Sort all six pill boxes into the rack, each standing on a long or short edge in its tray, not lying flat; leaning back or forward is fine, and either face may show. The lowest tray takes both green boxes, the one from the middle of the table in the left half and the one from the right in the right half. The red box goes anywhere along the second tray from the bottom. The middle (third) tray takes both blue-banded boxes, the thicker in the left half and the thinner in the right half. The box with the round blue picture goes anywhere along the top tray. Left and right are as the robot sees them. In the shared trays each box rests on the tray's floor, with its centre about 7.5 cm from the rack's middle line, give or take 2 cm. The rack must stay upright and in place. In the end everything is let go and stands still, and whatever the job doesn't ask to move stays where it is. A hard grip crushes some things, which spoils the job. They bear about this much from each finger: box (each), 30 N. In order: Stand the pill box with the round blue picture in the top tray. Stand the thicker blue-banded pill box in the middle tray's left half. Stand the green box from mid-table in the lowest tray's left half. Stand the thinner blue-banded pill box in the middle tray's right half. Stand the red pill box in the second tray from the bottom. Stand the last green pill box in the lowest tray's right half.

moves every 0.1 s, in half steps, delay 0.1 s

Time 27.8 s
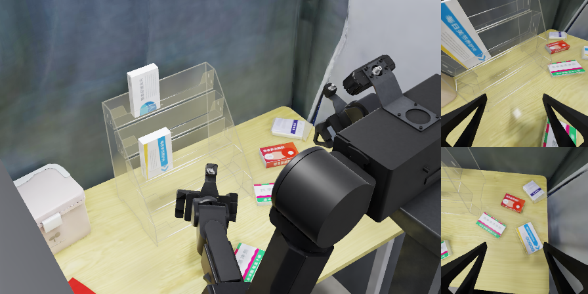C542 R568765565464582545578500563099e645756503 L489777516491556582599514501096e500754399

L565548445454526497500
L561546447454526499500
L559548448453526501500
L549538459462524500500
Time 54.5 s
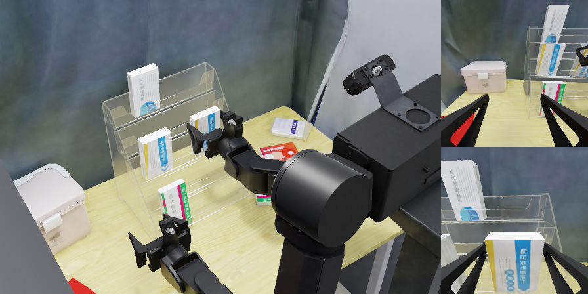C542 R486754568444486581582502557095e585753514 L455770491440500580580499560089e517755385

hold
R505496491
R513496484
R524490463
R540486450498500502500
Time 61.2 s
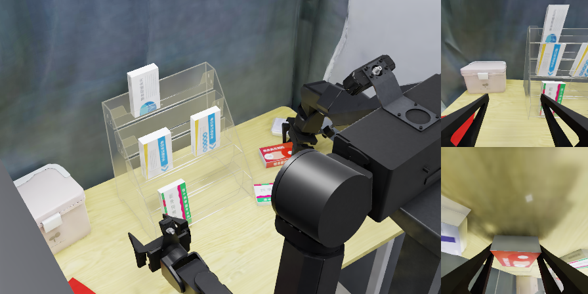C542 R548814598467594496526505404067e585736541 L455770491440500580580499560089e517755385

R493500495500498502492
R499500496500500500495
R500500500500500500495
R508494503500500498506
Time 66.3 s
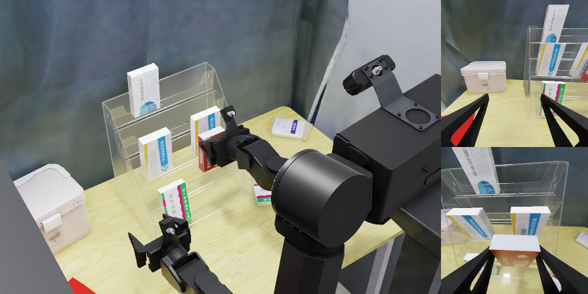C542 R489756550440535572578505562065e590755512 L455770491440500580580499560089e517755385

R485538542503502492500
R494544538501504494500
R498540538503506496500
R501538531501506496500e496492514
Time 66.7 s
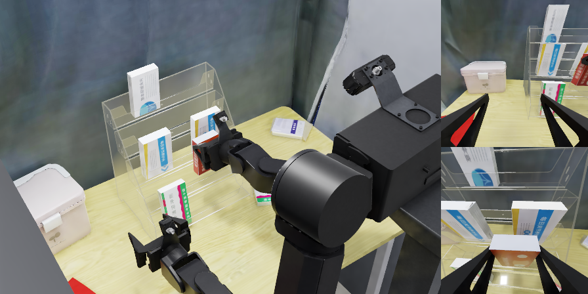C542 R487763553440535572578502563065e588754514 L455770491440500580580499560089e517755385

R505540523e498494514
R505534523505502497500
R507538517
R511544518503502494500
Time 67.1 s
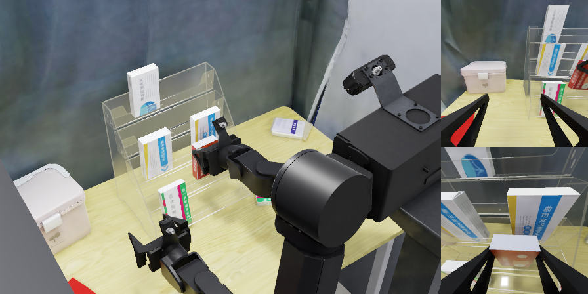C542 R486768555440534573578504562065e588754514 L455770491440500580580499560089e517755385

R514544516501502494500
R516542515499504494500
R516534517499504494500e504496513
R513524518499504494500e504494517
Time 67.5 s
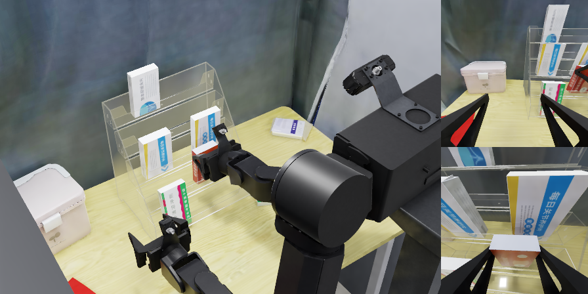C542 R486773554440535572578504563065e588754513 L455770491440500580580499560089e517755385

R509510518505502495500
R507506521505502497500
R507506521505502497500
R509506522505504497500
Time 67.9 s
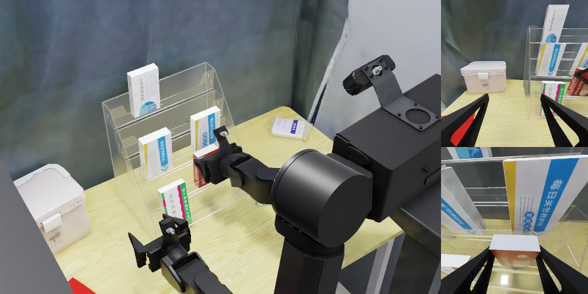C542 R487774554440536572578504563065e589754514 L455770491440500580580499560089e517755385

R509506522503504494500
R505504517
R504502513
R503502505
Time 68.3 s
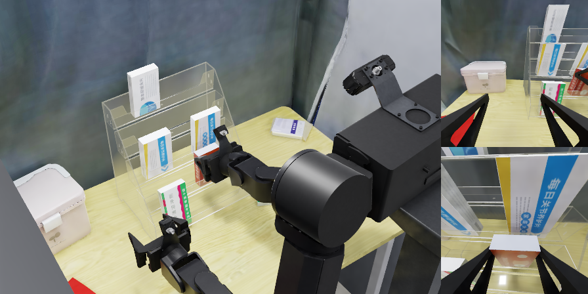C542 R487775556442536573579502562065e588754514 L455770491440500580580499560089e517755385

hold
hold
R502500502502500500519
R500500502500500500519
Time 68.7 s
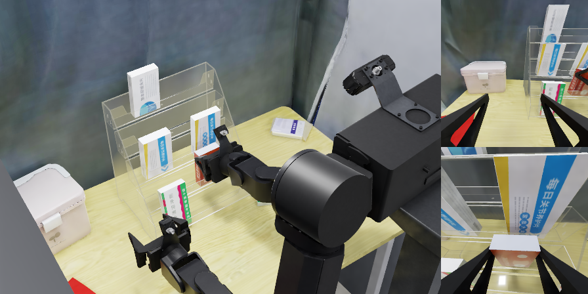C542 R488775556442536573579502562068e588754515 L455770491440500580580499560089e517755385

R500502500500500500512
R498496500
hold
R498498498
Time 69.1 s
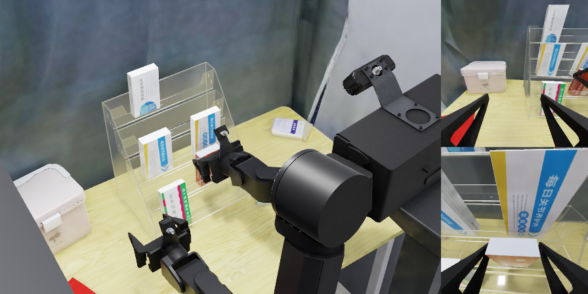C542 R488776556442536573579501561083e589754515 L455770491440500580580499560089e517755385

R503496492
R508494485
R521490467
R530484448
R549486443494500497500
R560480451493502493500
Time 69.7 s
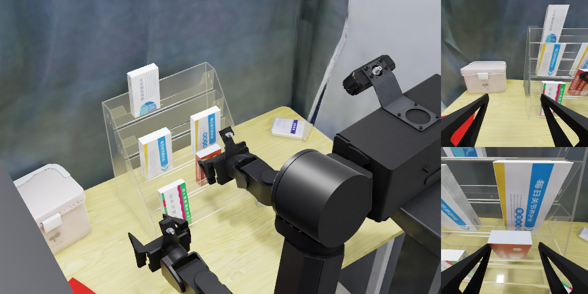C542 R495775551446539575581499559083e593755514 L455770491440500580580499560089e517755385

R544474466498500498500e533504511
R546474479497502495500e530500519
R557478484494506487500
R564468494494508489500
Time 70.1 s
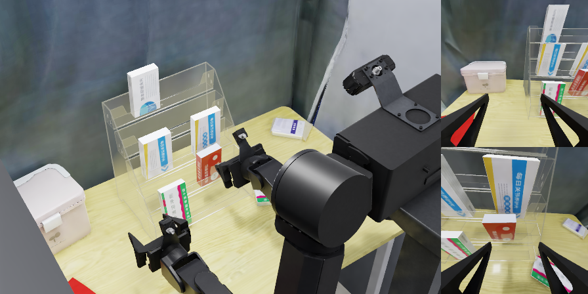C542 R505772548452545576583494556083e599756516 L455770491440500580580499560089e517755385

R563474498491508491500
R562474503493508493500
R566476508491508493500
R544482503495504495500
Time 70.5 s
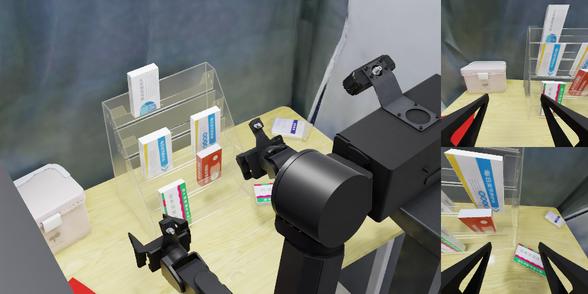C542 R518768550464553576586488549083e605755521 L455770491440500580580499560089e517755385

R545484511494506499500
R556490515488510498500
R572484529488514498500e555504494
R553488522492510501500e543508486
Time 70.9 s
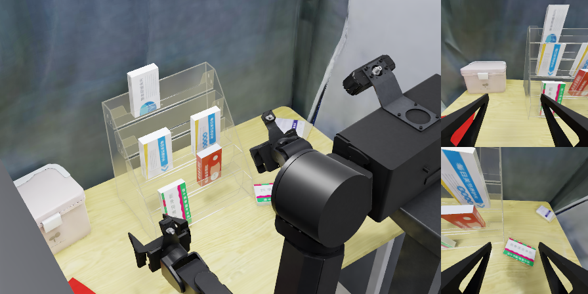C542 R528766554471559575588486545083e612754524 L455770491440500580580499560089e517755385

R548492519489508506500
R555494525485508506500
R569490539487512504500
R549492526491508505500e542502492
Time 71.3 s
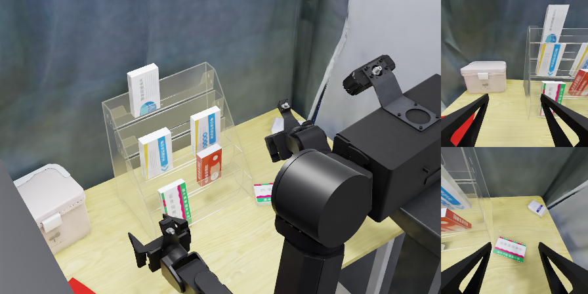C542 R541765561477565572592490539083e620753524 L455770491440500580580499560089e517755385

R534496515491504507500e533506483
R533502509489506508500
R528496512493504507500
R526496514493504505500
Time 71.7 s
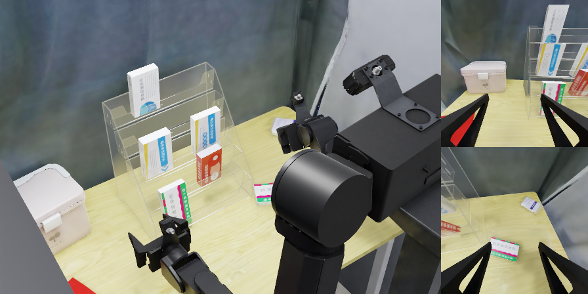C542 R546766565477568570593494536083e626753524 L455770491440500580580499560089e517755385

R526496512495504505500
R519498505495502505500
R518498503495502503500
R516498502495502503500
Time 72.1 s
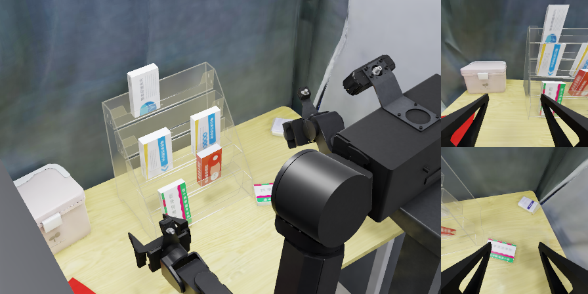C542 R549765568477569569594496534083e629752525 L455770491440500580580499560089e517755385

R516496504495502505500
R518498503495502505500
R514496500
R507500495
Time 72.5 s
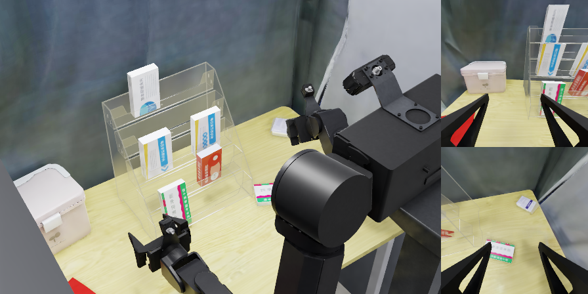C542 R552765570478570568594498533083e631751526 L455770491440500580580499560089e517755385

R503498492
R503498492
R503498494
R503498494
R503500494
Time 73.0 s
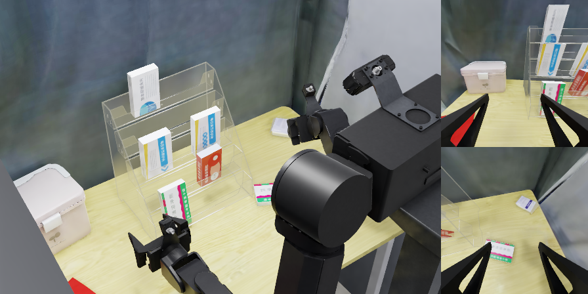C542 R552765569477570567594499533083e631751526 L455770491440500580580499560089e517755385

R503500496
hold
hold
hold
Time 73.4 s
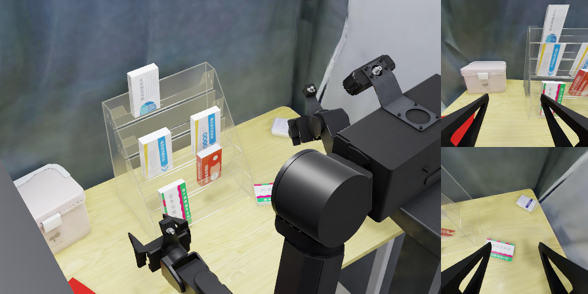C542 R552765569477570567594500533083e632751525 L455770491440500580580499560089e517755385

hold
R500502500498498498500e502498502
R496504501499496496500e500498502
R491508507501492494500e499498504
R485516508500486490500e497498504
R484520512498484486500e495498507
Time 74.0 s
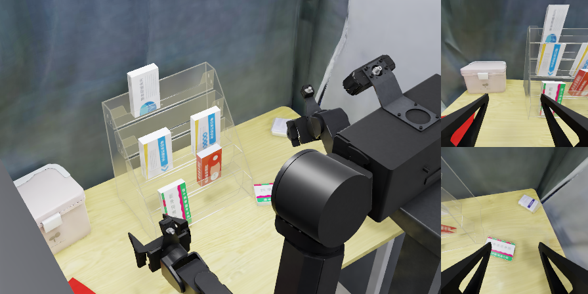C542 R550766568474572565591497540083e632751525 L455770491440500580580499560089e517755385

R483530516497482481500e493496509
R481536517497478479500e490496511
R477536521497476479500e488496512
R477536521497474479500e488494514
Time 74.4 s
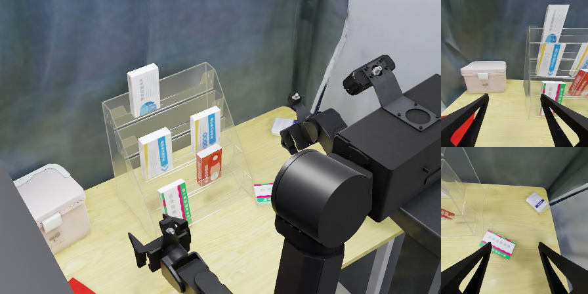C542 R546772568472576558583489555083e632751526 L455770491440500580580499560089e517755385

R477540519495472479500e486494514
R477544515493470479500e486494514
R478544513493470481500e486494514
R478544509491468480500e484494514
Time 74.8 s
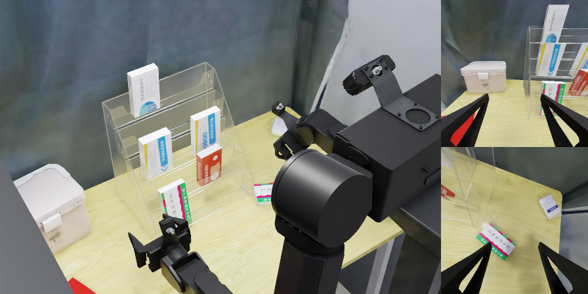C542 R540780568469583546562481576083e631750528 L455770491440500580580499560089e517755385

R481544503489466482500e484494514
R485542504488468486500e486494514
R488542500490468486500e486494514
R490538497488468488500e484494514
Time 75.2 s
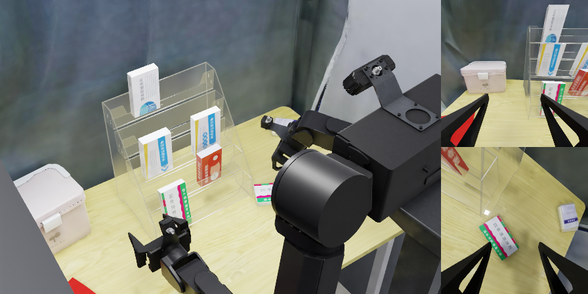C542 R537789565467590530535482592083e629749529 L455770491440500580580499560089e517755385

R491534493487468490500e484494512
R494528497489470492500e484494512
R495526493487472494500e484494512
R497522495489476494500e484494512
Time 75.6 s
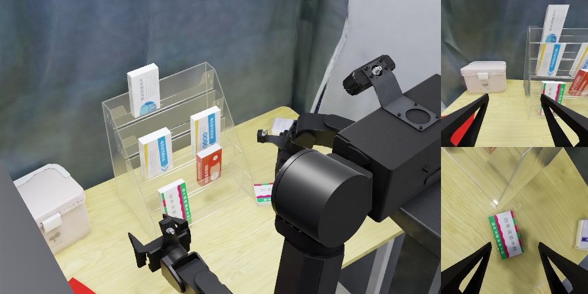C542 R537794561466593515512489599083e628749531 L455770491440500580580499560089e517755385

R497518493488478496500e484496512
R497514493488480498500e486496510
R496510497490484498500e487496508
R496508499494488499500e487496508
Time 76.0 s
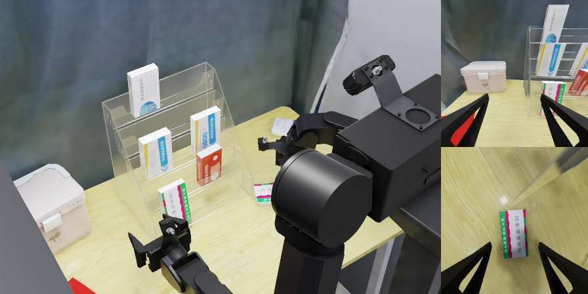C542 R537797557467594500493498600083e627748532 L455770491440500580580499560089e517755385

R494504501496490499500e487498506
R494504501496494499500e489498504
R491502507e489498504
R491500507
